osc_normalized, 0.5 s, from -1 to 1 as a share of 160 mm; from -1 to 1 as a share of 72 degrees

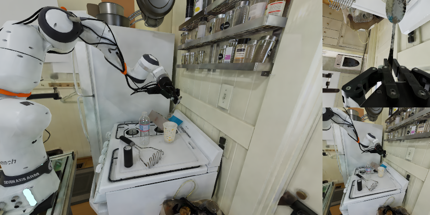R 630 -22 330, 7 -82 -56, 99 12 -5, 14. Camera 260 -544 507, 45 84 -32, 89 -46 5

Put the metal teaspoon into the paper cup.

[0.026, 0.020, -0.381, -0.020, -0.009, -0.006, 1.00]
